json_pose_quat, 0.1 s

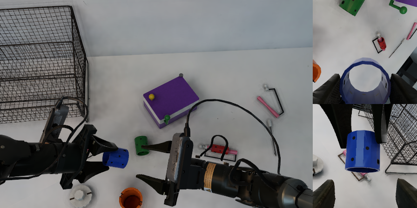R 217 5 169, 36 87 -33, 90 -23 38, 56. L 234 88 172, 22 -71 -67, 58 -46 68, 43. Camera 10 -6 783, 49 -3 -87, -6 -100 0
{"right": {"position": [0.217, 0.005, 0.169], "rotation": [0.215, -0.571, -0.581, -0.538], "gripper": 0.056}, "left": {"position": [0.234, 0.088, 0.172], "rotation": [0.405, 0.854, 0.326, -0.025], "gripper": 0.043}}

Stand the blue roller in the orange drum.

{"right": {"position": [0.235, -0.022, 0.170], "rotation": [0.173, -0.616, -0.558, -0.529], "gripper": 0.057}, "left": {"position": [0.225, 0.099, 0.183], "rotation": [0.391, 0.873, 0.290, -0.025], "gripper": 0.037}}
